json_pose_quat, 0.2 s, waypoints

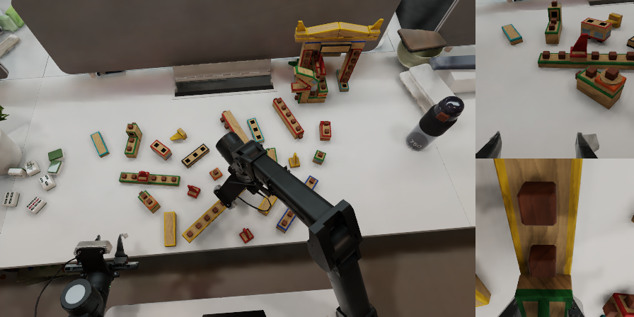R 400 -67 63, 22 -4 -98, 74 66 14, 31. L 239 312 93, 95 2 -32, -1 -100 -9, 50. Camera 39 -28 903, 46 -1 -89, -7 -100 -2
{"right": {"position": [0.400, -0.067, 0.063], "rotation": [0.107, 0.409, 0.906, 0.028], "gripper": 0.031}, "left": {"position": [0.239, 0.312, 0.093], "rotation": [0.033, -0.812, 0.030, -0.582], "gripper": 0.050}}

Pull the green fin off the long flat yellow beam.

{"right": {"position": [0.384, -0.032, 0.092], "rotation": [0.051, 0.464, 0.854, 0.228], "gripper": 0.020}, "left": {"position": [0.243, 0.285, 0.117], "rotation": [-0.092, -0.822, -0.043, -0.560], "gripper": 0.049}}
